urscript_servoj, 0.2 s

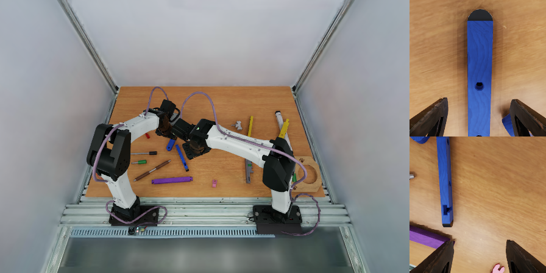R joints 59 112 98 -63 9 33, 241 44 136, 23 11 -97, 41 -91 0, 46. L joints -19 108 72 -39 -1 -2, 376 173 54, 25 -7 -96, -30 -95 -1, 56. Camera -107 4 858, 51 0 -86, 0 -100 0
servoj([1.0345, 1.9579, 1.7088, -1.1072, 0.1501, 0.5803]) # right
rq_move(129) # right
servoj([-0.3398, 1.8771, 1.2507, -0.6763, -0.0155, -0.0333]) # left
rq_move(100) # left

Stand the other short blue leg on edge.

servoj([-0.3385, 1.9457, 1.2455, -0.6157, -0.0130, -0.0313]) # left
rq_move(99) # left
